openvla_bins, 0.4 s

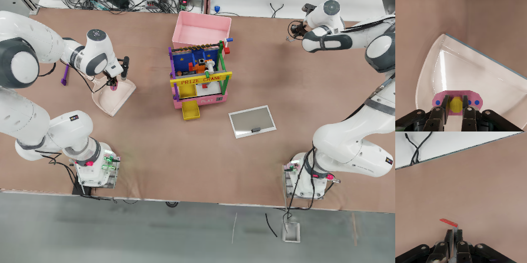R 589 -576 1258, 2 -11 99, 96 29 1, 7. L -454 -266 1147, -17 31 93, -3 95 -32, 18. Camera 1090, 1 -32 -95

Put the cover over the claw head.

128 128 128 128 128 128 0 128 128 128 128 128 128 1
